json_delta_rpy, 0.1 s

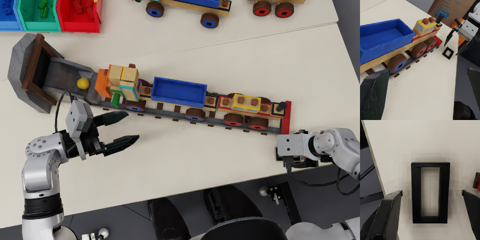R 193 -232 31, 4 26 -96, 98 -19 -1, 52. L 291 143 194, 20 -95 -23, -85 -29 44, 64. Camera 138 62 822, 23 -4 -97, -17 -98 0

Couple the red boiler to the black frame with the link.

{"right": {"position": {"x": 0.1, "y": 0.6, "z": -2.4}}}
